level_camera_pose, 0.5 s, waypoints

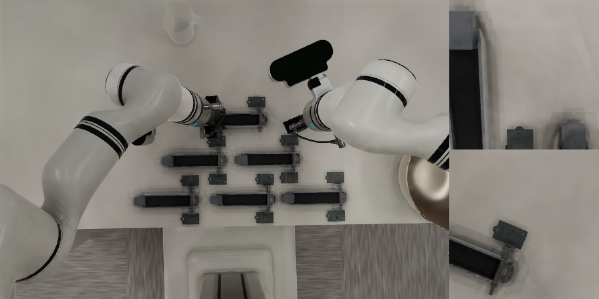R 160 649 80, 0 100 5, 91 -2 42, 13. L -7 699 87, 31 95 0, -1 0 100, 30. Camera 720, 0 100 3, 100 0 0
R540662270500600505591498542013 L498675272531595500499500600030

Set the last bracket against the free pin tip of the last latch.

R521666261503600505600497502007 L498675272531595500498500600000
